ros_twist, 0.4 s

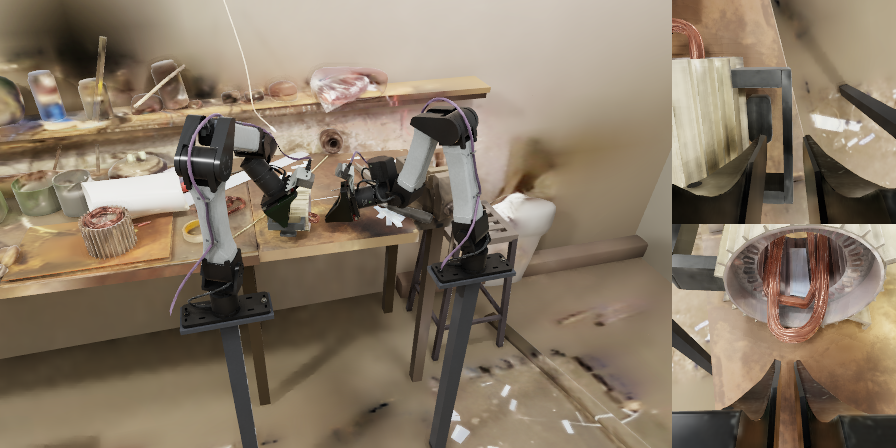R 271 2 48, 23 94 -25, 97 -25 -3, 9. L 225 131 89, -14 -55 -82, -96 28 -2, 25. Camera -859 257 817, 80 -19 -57, -24 -97 0

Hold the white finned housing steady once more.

right_twist: {linear: {x: 0.000, y: -0.001, z: -0.001}, angular: {x: 0.00, y: 0.00, z: 0.00}}
right_gripper: {position: 0.009}
left_twist: {linear: {x: 0.001, y: -0.001, z: 0.001}, angular: {x: -0.01, y: 0.00, z: 0.00}}
left_gripper: {position: 0.026}
